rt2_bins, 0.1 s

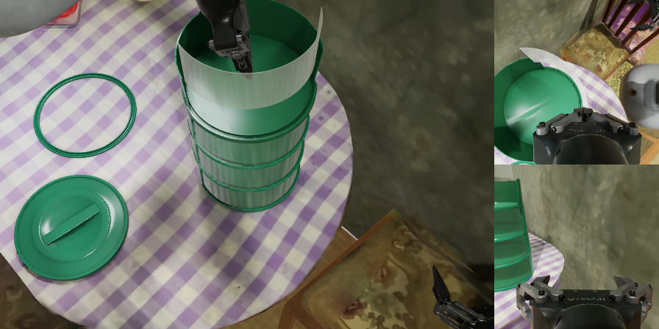R 418 -212 206, 94 17 -29, 16 -99 -3, 102. L 568 134 443, 1 -25 -97, -100 -9 1, 2. Camera 155 104 963, 47 4 -88, 8 -100 0

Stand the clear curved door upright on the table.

0 128 128 128 128 128 128 0 129 128 131 128 127 128 255
